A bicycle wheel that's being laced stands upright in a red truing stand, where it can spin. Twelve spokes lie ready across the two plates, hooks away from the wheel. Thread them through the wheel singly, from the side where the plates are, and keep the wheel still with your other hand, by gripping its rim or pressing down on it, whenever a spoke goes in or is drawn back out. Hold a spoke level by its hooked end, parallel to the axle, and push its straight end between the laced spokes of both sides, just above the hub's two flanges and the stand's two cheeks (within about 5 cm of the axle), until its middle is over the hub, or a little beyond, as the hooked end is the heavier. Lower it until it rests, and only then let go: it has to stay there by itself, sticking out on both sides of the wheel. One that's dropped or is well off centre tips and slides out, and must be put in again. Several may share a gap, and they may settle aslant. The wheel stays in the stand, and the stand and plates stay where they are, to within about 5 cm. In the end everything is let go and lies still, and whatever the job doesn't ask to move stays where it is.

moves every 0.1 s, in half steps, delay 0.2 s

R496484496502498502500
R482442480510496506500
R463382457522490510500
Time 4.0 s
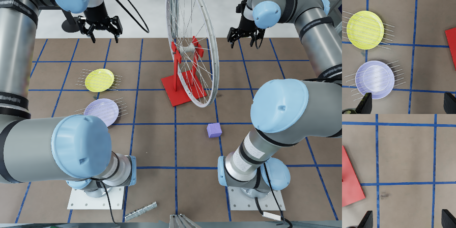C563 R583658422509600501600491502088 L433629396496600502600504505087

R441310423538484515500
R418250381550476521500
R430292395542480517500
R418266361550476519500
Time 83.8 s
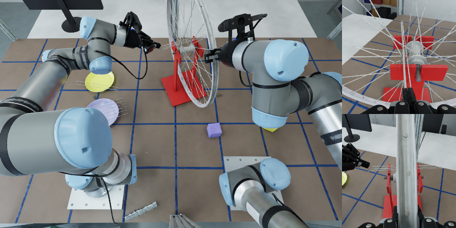C563 R534614370473565571594500535024 L486646413578554531537500407004

L512502506
L512504506
L512504504
L510504504
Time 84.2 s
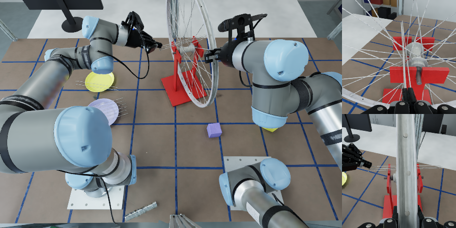C563 R534614370473565571594500535024 L487646413578554531537500407004

L510504504
L508504504
L508504504
L508506504
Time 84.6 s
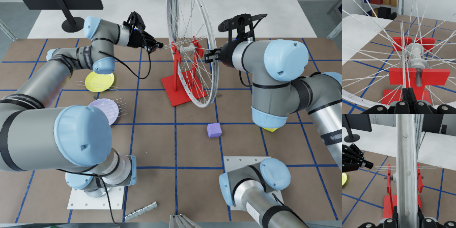C563 R534614370473565571594500535024 L488647414578554531537500407004

L508506504
L508506502
L506504502
L506506502
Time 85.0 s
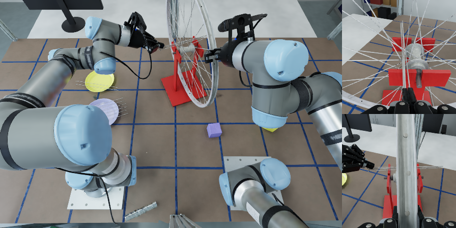C563 R534614370473565571594500535024 L489647414578554531537500407004

L504508502498500504496
L504510502
L504510502
L502506504
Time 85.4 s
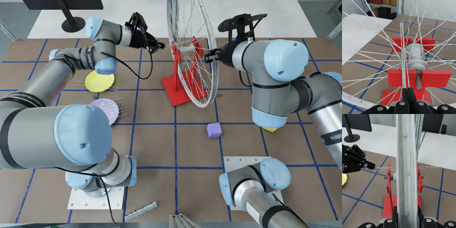C563 R534614370473565571594500535024 L490648414578555531537500407004

L502504504
L500502504
hold
hold
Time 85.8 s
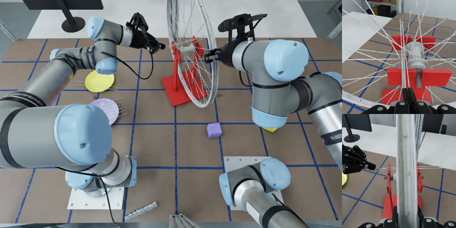C563 R534614370473565571594500535024 L490648414577556531537500407004

hold
hold
hold
L500500500500500502514
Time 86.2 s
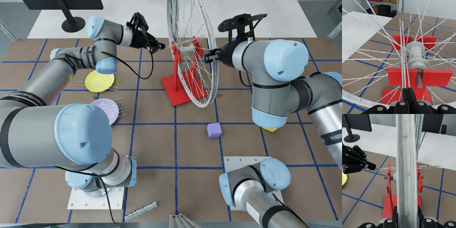C563 R534614370473565571594500535024 L490649414577556531537500407004

L500500498500500502509
L500488498500500502509
L500476498500500500509
L500462498
